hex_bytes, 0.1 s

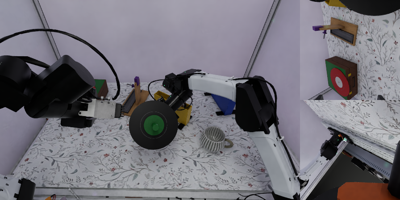R -1 494 439, -75 41 -52, 65 61 -45, 20. L -171 335 359, 21 71 67, -11 70 -70, 54. Camera 654, -1 65 76, 100 2 0

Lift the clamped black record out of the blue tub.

7FB7FA7FE7FE7F67F2FFF8008008008008008006C7
